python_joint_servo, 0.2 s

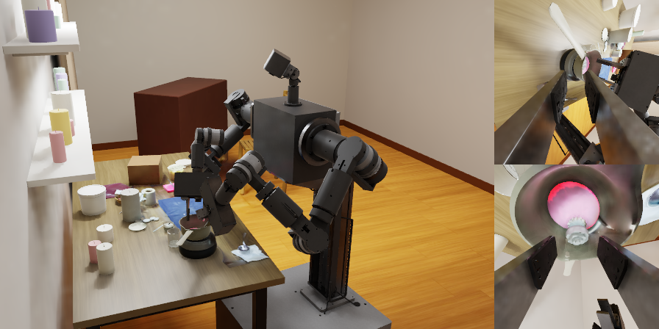R joints 149 -99 30 92 43 -91 19, 461 -7 138, 26 46 -85, -87 50 1, 46. L joints -131 -76 122 -106 -70 94 -59, 484 157 207, 0 -70 -72, 0 -72 70, 19. Torso joints 503. Base. Head -32 60. Camera 971 1348 861, -44 -83 -34, -88 47 0
right.servo_j([2.594, -1.731, 0.526, 1.599, 0.757, -1.582, 0.328])
right.gripper.move(0.046)
left.servo_j([-2.289, -1.320, 2.125, -1.856, -1.223, 1.645, -1.025])
left.gripper.move(0.019)
torso.move(0.503)
base.move(0.000, 0.000, 0.000)
head.move(-0.550, 1.049)

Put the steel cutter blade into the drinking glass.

right.servo_j([2.626, -1.689, 0.582, 1.650, 0.807, -1.632, 0.309])
right.gripper.move(0.045)
left.gripper.move(0.020)
base.move(0.000, 0.000, 0.001)
head.move(-0.548, 1.046)
